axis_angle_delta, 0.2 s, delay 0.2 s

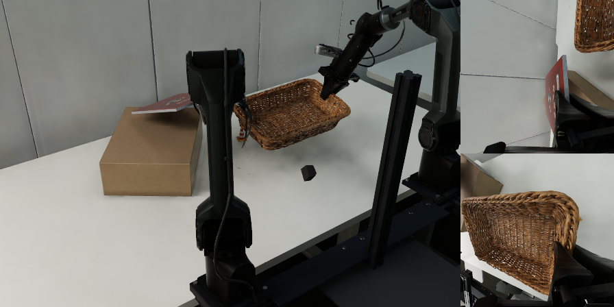R 379 -306 148, 24 37 -90, 2 -93 -37, 12. L 450 69 211, 86 -39 -33, -39 -6 -92, 7. Camera -592 705 805, 70 -48 -53, -57 -82 0

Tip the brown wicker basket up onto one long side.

right position: 8.2 -5.3 6.0; rotation: -0.23 -0.58 -0.79 28.3; gripper: 0.0
left position: 0.2 -0.3 1.3; rotation: 0.17 -0.97 -0.19 2.4; gripper: 0.0
